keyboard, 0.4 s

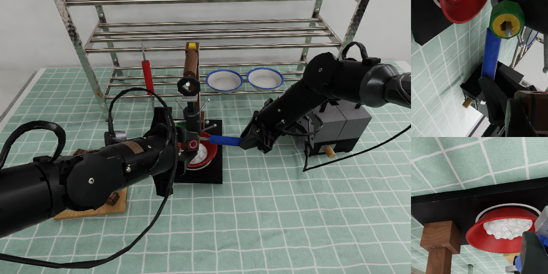R 88 420 389, -53 84 13, -25 0 -97, 20. L -32 344 311, 51 51 69, 2 -81 59, 27. Camera 528, 0 72 69, 100 1 0

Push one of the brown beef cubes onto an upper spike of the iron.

R> x20 L> d25 r1 w18 i2 q3 l4 x6
